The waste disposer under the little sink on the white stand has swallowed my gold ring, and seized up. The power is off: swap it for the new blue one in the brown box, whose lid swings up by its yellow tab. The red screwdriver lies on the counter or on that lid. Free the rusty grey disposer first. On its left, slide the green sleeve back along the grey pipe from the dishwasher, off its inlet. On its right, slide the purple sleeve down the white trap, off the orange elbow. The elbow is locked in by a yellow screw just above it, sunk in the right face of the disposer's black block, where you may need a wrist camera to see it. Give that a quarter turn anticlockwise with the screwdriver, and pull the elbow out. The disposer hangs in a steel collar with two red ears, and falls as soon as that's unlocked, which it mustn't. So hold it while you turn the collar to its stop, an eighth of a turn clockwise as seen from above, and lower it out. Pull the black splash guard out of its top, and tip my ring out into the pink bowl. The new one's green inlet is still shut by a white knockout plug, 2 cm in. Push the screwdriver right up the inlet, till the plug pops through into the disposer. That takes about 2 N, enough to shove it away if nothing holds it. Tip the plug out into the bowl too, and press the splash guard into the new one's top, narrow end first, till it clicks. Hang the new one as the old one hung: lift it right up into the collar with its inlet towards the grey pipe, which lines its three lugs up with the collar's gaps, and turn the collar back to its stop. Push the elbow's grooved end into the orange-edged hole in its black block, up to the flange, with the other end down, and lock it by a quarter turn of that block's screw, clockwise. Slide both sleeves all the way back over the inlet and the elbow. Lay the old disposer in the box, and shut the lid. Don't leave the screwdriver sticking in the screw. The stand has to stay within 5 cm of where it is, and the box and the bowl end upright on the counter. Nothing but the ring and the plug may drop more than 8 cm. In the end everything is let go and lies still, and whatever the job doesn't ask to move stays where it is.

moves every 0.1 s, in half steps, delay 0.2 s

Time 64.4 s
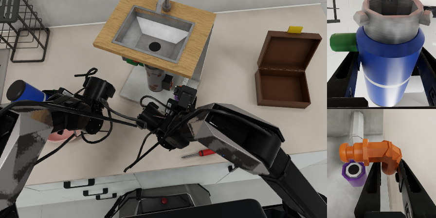C566 R525676339537549579590503457017 L423650321418539542464521409056

R529532466446516537490 L620556469503502436490
R521524457446516535490 L614564470497494437490
R515520452446518535490 L609572474491490436490
R502512448446518535490 L606576479487484437490
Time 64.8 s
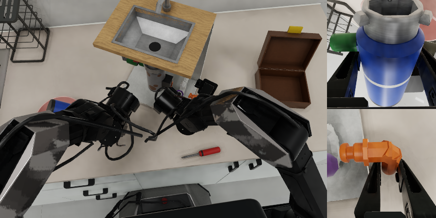C566 R530684331525584548584506446017 L447661315445571544480540411056

R494506447446518535490 L604580481484478441490
R484498447446516537490 L591578483485478451490
R477492448446516537490 L580578481484482457490
R473486452448518537490 L546570487487490476490
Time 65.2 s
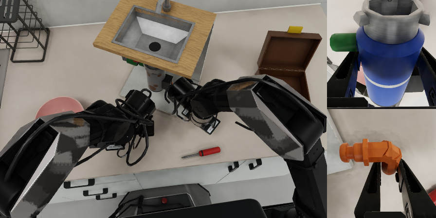C566 R528686319503600508576503435017 L467676311475592530511534407056

R471484453448520537490 L518564490493498493490
R484512471467514521490 L503542490
R496546489485506508490 L501520490
R499540492492502503490 L503506494
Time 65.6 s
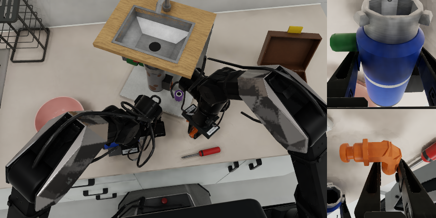C566 R523684311478595478567499426017 L472687310483595525519528406056

R503520492 L503506494
R502504498 L503508494
L503506494
L503506494
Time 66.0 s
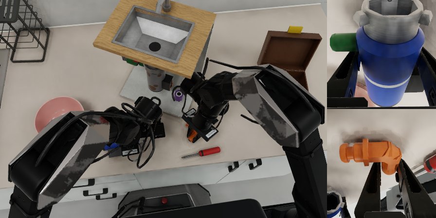C566 R523689310477594475567497426017 L472687310483595525519528406056

L503504496
L503504496
L503502496
L502502498
L502502498
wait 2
L500502498500500500518
L500502498500500500518
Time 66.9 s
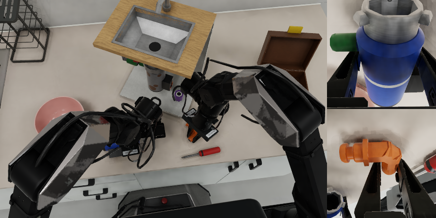C566 R523689310476594475567497426017 L473687309484595525519528406056

L496500501500500502511
L495498503
L495498503
L497498504
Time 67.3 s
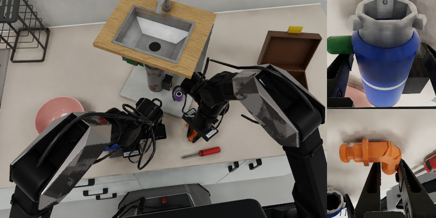C566 R523689310476594475567497426017 L473687309484596524519527405072

R500500500500500500516 L497498504
R500500500500500500516
R498500500500500500511
hold
hold
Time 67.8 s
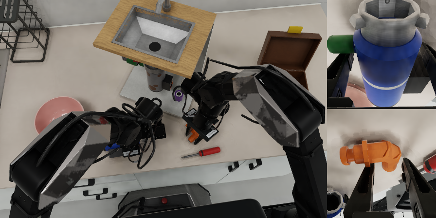C566 R523689309477594475567497426032 L473687309484596524519527406072

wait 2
L503478494
L507456491
R505478509504498499500 L516426486503494492500
R510456516507496497500 L525408481502490484500
R508458517526480490500 L522438491497476467500
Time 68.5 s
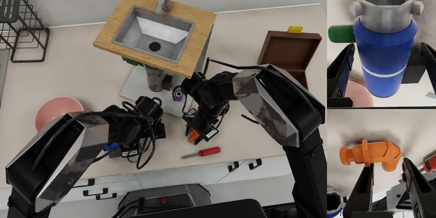C566 R523688309477594474567496426032 L473681307483596523521526406072

R501470518545464484500 L518476505493460452500
R489482508549458481540 L504496515489454452460
R483488506552460479540 L500498514487456454460
R481484505554462480527 L504488517487458450460
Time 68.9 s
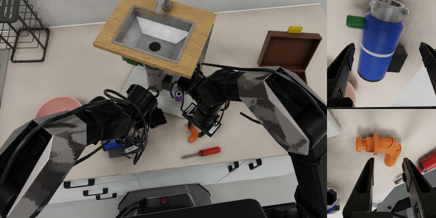C566 R524683314492600497580505441047 L478673306507598516549510414058

R479478505553462482508 L503482519487458450462
R475466504553464482500 L499474520485460449475
R473460502555466482500 L499470518485462449494
R458454512557468484500 L495464523485460449500
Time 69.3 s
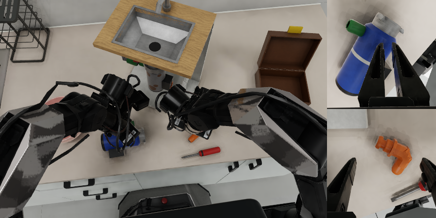C566 R521679317504594535594509466074 L480670310540591512571478433000

R448454523559470486500 L494458525483462449500
R432452538560476489500 L492458537483462449500
R425450545562480491500 L493458547483462449500
R417452554564488491500 L490458557481462449500
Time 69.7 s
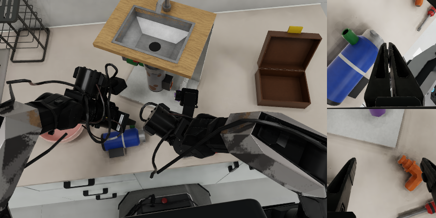C566 R512668323503569572599507490074 L480661315567572516571443460000

R421454559564496491500 L489456563481462451500
R433462557560510489500 L488456569479464450500
R450472553556522490500 L488454571479468448500
R470492536541524494500 L482456568477474448500
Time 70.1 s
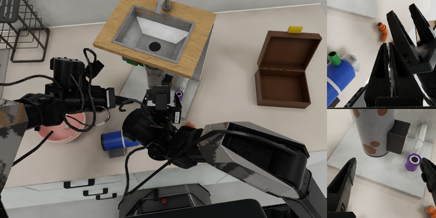C566 R497655336505528596600501494074 L479651328584546529551415489000

R489506521527524498500 L479456562475480448500
R497510508512512498500 L479466545480486461500
R496508501 L481474530486494472500
R498504498 L490486515492498485500
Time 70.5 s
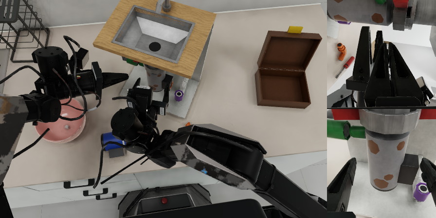C566 R494654341520507598598500480074 L475642340591521537518402513000

L495498507
hold
hold
hold
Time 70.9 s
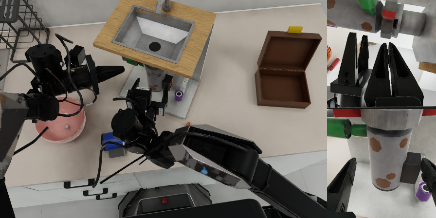C566 R494654341520507598598500480074 L474640342591516537511402516000

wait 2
R506502517
R509504534
R514504542498500502500
R514508541
R509504534
R506504527
